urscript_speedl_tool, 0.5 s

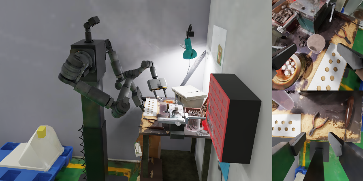R 55 761 1683, 41 91 8, -6 11 -99, 44. L 207 734 1856, 26 76 -59, -91 0 -41, 80. Camera 871, 0 34 94, 100 0 0

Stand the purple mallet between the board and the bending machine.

speedl(in_tool([0.000, 0.000, 0.000, 0.00, 0.00, 0.00]), a=5) # right
rq_move(116) # right
speedl(in_tool([-0.001, -0.001, -0.002, 0.00, 0.00, 0.01]), a=5) # left
rq_move(0) # left
